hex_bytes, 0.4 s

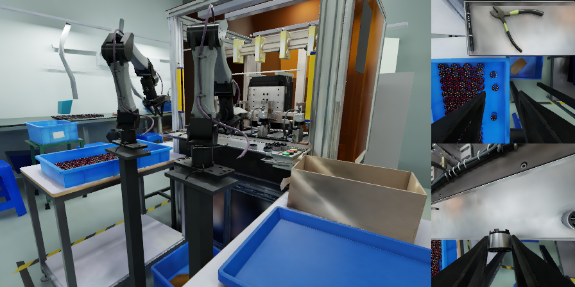R 62 164 1039, 12 82 56, 65 36 -67, 34. L -312 104 1240, 21 94 25, 76 0 -65, 48. Camera 376, 0 21 98, 100 0 0

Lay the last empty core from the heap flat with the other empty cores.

86586E7DD76677990EFFF7FC801803800800800750
